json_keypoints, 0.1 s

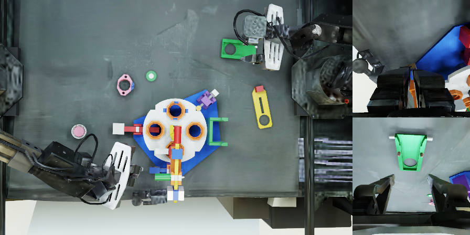R 93 -225 68, 6 50 -86, -100 6 -3, 62. L -238 56 68, -1 -42 -91, 96 -25 10, 0. Camera -122 0 852, 3 -6 -100, 0 -100 6
{"right": {"points": [86.2, -285.0, 171.7, 133.6, -227.0, 69.4, 52.0, -222.1, 67.1]}, "left": {"points": [-236.4, 106.1, 177.4, -228.0, 53.7, 69.4, -247.3, 58.7, 67.3]}}

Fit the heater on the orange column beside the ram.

{"right": {"points": [87.1, -293.9, 163.7, 133.7, -241.8, 57.7, 51.0, -234.7, 57.3]}, "left": {"points": [-237.9, 109.7, 172.8, -229.0, 58.2, 64.3, -248.2, 63.4, 62.1]}}
